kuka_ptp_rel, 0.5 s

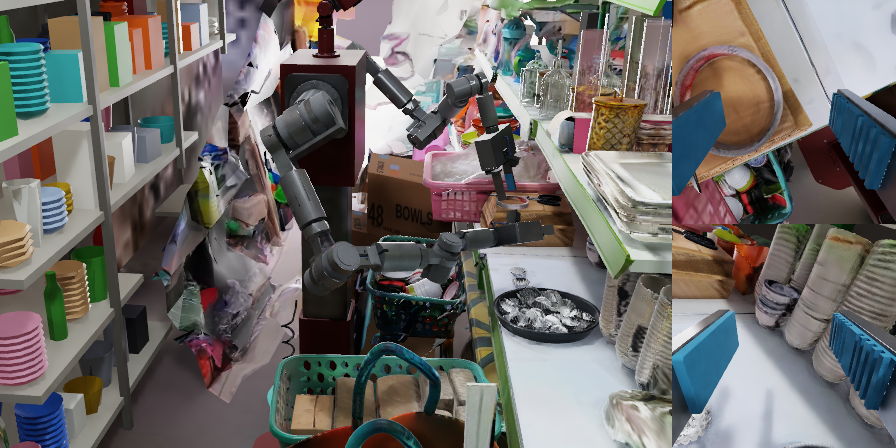R joints 123 -59 33 79 -28 8 -132, 495 -166 159, 68 71 -16, 71 -59 40, 53. L joints -137 -99 146 -91 -23 112 -39, 447 138 162, 29 -3 -96, -42 -90 -10, 62. Torso joints 360. Base. Camera 249 -1894 792, -12 93 -34, 99 13 0

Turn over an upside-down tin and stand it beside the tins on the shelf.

R: PTP_REL {A1 12.82, A2 -0.98, A3 -3.21, A4 -20.33, A5 -15.08, A6 26.05, A7 13.81}
R: GRIP(53.6)
L: GRIP(61.7)
